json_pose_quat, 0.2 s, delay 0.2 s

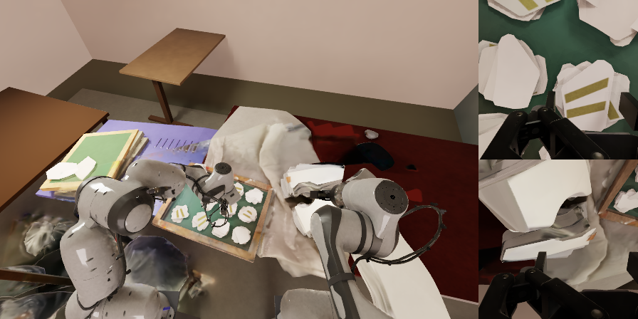R 348 -364 401, 49 2 -87, 2 100 3, 89. L 464 30 54, 0 2 -100, 100 -7 0, 73. Camera -48 -64 1094, 62 3 -78, 3 -100 -1
{"right": {"position": [0.348, -0.364, 0.401], "rotation": [0.256, 0.012, 0.967, 0.012], "gripper": 0.089}, "left": {"position": [0.464, 0.030, 0.054], "rotation": [0.006, -0.731, -0.682, -0.005], "gripper": 0.073}}

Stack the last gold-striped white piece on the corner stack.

{"left": {"position": [0.470, 0.022, 0.031], "rotation": [0.000, -0.732, -0.682, 0.002]}}
